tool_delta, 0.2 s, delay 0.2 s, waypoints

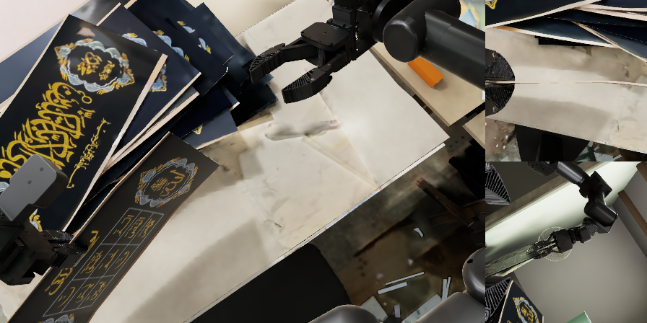R 42 642 296, -78 -13 -62, -59 51 63, 80. L -266 692 36, 24 97 4, 74 -15 -65, 2. Camera 1021, 0 97 25, 100 0 0

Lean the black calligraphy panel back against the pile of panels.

R499500499499500500499 L500476536503489502498
